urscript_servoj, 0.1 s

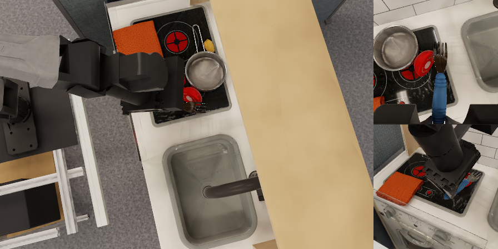R joints -12 85 54 -31 1 3, 306 -66 72, 45 -11 -89, -27 -96 -1, 18. Camera 350 -251 793, 4 16 -99, 97 -23 0
servoj([-0.2109, 1.4884, 0.9379, -0.5373, 0.0149, 0.0574])
rq_move(194)

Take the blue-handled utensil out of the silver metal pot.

servoj([-0.2057, 1.5340, 0.8697, -0.4152, 0.0776, 0.1468])
rq_move(255)
